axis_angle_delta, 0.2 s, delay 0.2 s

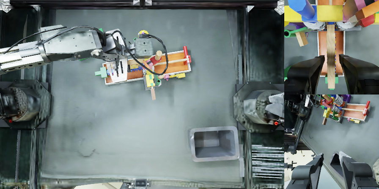R 6 -296 334, -1 68 -73, 44 -66 -61, 32. L 144 54 134, 4 -26 -96, -99 -16 0, 26. Camera -5 -7 717, 7 1 -100, 1 -100 0

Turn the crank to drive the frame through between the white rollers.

right position: 1.7 3.0 1.9; rotation: -0.96 -0.23 0.17 6.5
left position: -0.5 1.4 4.3; rotation: -0.97 0.00 -0.24 0.4
